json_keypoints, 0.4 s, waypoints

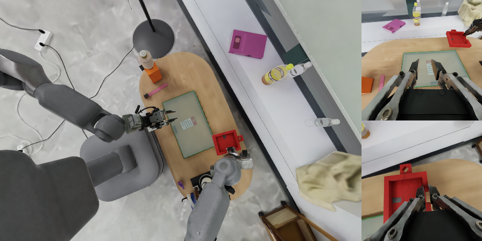R 652 -179 96, 47 -6 -88, -12 -99 0, 14. L 409 128 202, 80 -7 -59, -9 -100 0, 32. Camera 411 54 841, 2 6 -100, 93 -37 0
{"right": {"points": [595.6, -171.6, 201.9, 653.9, -162.2, 96.0, 649.7, -195.7, 96.1]}, "left": {"points": [312.6, 136.3, 273.3, 406.6, 101.9, 202.2, 411.2, 153.3, 202.3]}}

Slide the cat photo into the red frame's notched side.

{"right": {"points": [531.0, -80.3, 239.2, 588.6, -78.8, 133.5, 585.7, -98.6, 133.5]}, "left": {"points": [376.3, 93.0, 264.7, 466.7, 53.3, 191.7, 474.3, 104.7, 191.7]}}
